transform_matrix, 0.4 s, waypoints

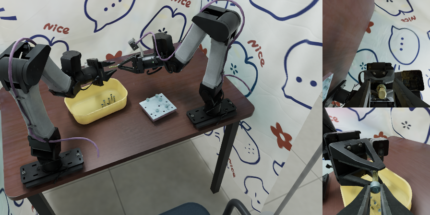R 257 -32 161, 34 93 -16, 84 -38 -40, 11. L 270 1 158, 33 -93 -18, 42 -3 91, 26. Camera -623 190 828, 64 -29 -71, -41 -91 0
right matrix: 0.428 0.836 0.343 0.257 -0.005 -0.377 0.926 -0.032 0.904 -0.398 -0.157 0.161; gripper: 0.011
left matrix: 0.845 0.420 0.330 0.270 0.375 -0.025 -0.927 0.001 -0.381 0.907 -0.179 0.158; gripper: 0.026

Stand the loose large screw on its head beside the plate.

right gripper: 0.000
left matrix: 0.845 0.420 0.331 0.270 0.374 -0.023 -0.927 0.001 -0.382 0.907 -0.177 0.159; gripper: 0.022
